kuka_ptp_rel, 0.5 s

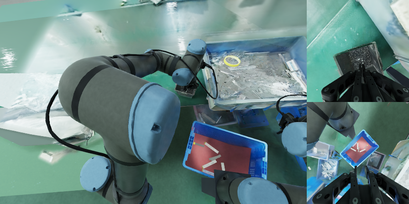R joints -92 -54 -137 -80 89 -126, 229 -426 168, -1 1 -100, 83 55 0, 29. L joints -110 -114 -104 -54 91 9, 496 -46 44, 0 0 -100, -50 -86 0, 5. Camera 27 32 775, 44 12 -89, 13 -99 -7

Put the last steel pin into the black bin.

R: GRIP(28.4)
L: PTP_REL {A1 0.06, A2 0.83, A3 0.50, A4 -1.30, A5 0.01, A6 0.30}
L: GRIP(17.6)
